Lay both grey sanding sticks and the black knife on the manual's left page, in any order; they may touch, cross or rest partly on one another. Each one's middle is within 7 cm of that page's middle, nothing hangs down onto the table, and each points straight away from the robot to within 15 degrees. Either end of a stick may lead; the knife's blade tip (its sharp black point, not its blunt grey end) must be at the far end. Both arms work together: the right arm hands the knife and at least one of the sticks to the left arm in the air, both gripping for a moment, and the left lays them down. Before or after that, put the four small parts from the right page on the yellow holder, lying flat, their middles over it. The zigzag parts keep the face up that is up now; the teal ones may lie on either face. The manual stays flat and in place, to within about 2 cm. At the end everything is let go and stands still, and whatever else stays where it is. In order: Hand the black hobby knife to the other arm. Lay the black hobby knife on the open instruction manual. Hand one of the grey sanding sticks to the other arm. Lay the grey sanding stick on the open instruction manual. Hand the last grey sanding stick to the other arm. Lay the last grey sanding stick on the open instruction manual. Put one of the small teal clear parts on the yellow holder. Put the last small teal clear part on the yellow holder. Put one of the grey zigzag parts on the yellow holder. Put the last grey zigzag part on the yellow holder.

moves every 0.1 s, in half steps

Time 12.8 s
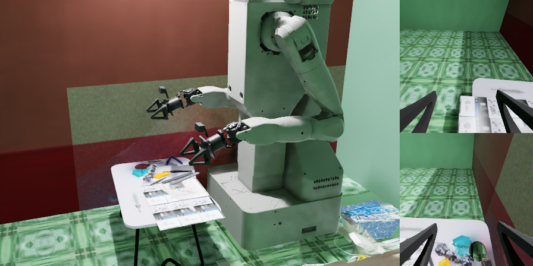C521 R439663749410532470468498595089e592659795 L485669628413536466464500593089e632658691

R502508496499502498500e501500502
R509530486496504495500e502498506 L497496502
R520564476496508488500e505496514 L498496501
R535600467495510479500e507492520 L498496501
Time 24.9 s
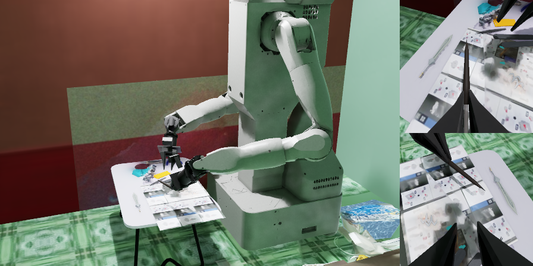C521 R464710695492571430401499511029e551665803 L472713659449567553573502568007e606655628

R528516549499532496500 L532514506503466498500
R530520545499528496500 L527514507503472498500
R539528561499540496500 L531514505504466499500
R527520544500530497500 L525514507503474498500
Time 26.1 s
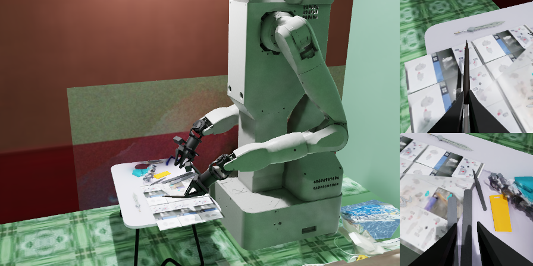C521 R472721726447571453433499574029e599656793 L485721653426567501503502600008e630659669

R510516510499506498500e507496507 L526520508504466499500
R512512496e495500524 L519516509503472500500
R502514506 L522518496503464500500
R497510510 L518514504503474500500
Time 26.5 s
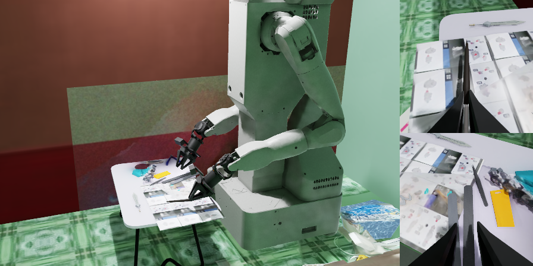C521 R474723726448571453434501575029e600656793 L489724652427567485482502598008e631659684

R500512503 L518524504503472500500
R498514501 L520534503503470500500
R498514501e491502514 L517540500503480498500
R500510503e490502517 L507538513504494499500e494502505
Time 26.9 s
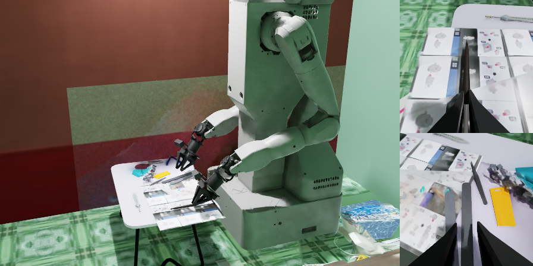C521 R474725727447571453434501575029e599656794 L493730652431567475466500594008e629658695

R500504503 L499526506e500504483
L501518492
L499506491
L498500497
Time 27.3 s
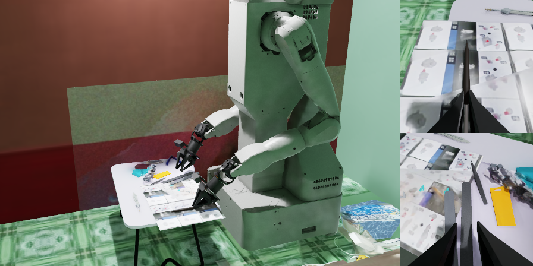C521 R474726727447571453434501575029e598656795 L493733652431567475466500594008e629659693

hold
hold
R500510500 L497500500500498500515
R500518500 L497500500500498500515
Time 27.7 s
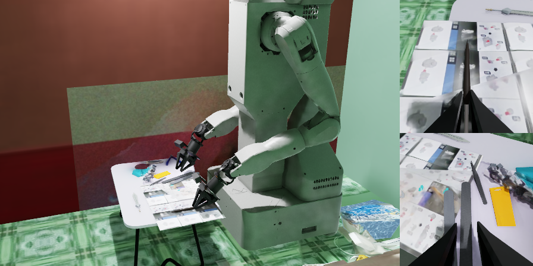C521 R474727727447571453434500575029e598656795 L493733652431567475466500594016e629659693

R500530500500502500500 L497496500500500500510
R500536500 L499490498e507500485
R502534499 L497470500500504500500e513498481
R500528497 L496450501500506500500
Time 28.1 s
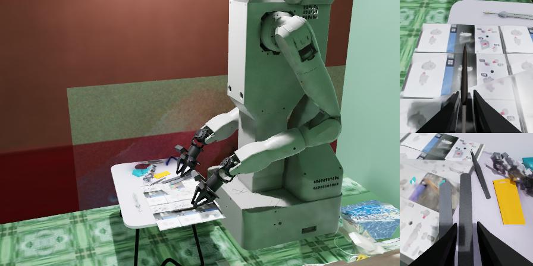C521 R474733728447571454434500575029e597657794 L492729652430567476467500594021e630659690

R498516497 L489442498498520501500
R499510496e491502509 L485448506500534500500
R500504497500502500495e493502510 L481458501498546497508
R502504499502500499495 L477464492496544498508
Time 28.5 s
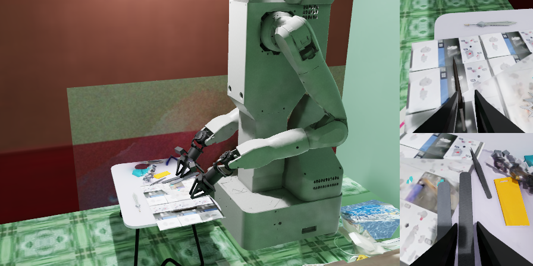C521 R474735727446570454435500576027e596657795 L489721655427568494490499600026e633658677

R501504502502500499490 L477470492496534501500
R498504501500500500490 L475470493496538501505
R500504503502500499490 L477474502499542498500
R501504502502500499491 L481478504499534498500
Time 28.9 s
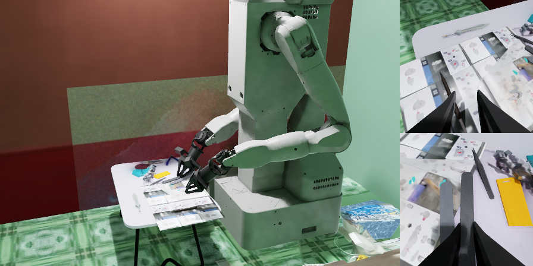C521 R474735726447570453435501576018e596657795 L485715657428568514518498598032e630658657

R500502500500500500495 L475474483494536499500
R498502501500500500495 L472474496496548498500
R500490500500500500495 L467472506497556500505
R500476500500500500505 L461468484494556502505
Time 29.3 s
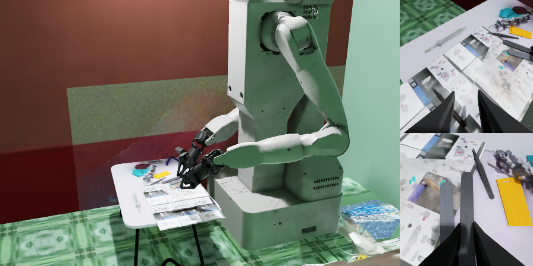C521 R474734726447571454435501576018e595657796 L481711660438568538550497587035e622655637

R497456482500488500500 L459468478491554501500
R496442464500476500500 L463474487493546500500
R492458476500482503500 L471480491496534501500
R479458454500472503500 L470482492497536502500
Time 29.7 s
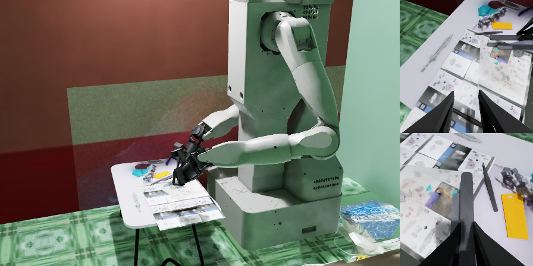C521 R474727721454572448426501567018e590658800 L475707659452569553574499568036e608651622

R481456422498454501500 L475486496497538500500
R480464442498464504500 L476490495497532500500
R465466456500470507500 L466482487495532504500
R484482467501476502500 L480490492497520502500
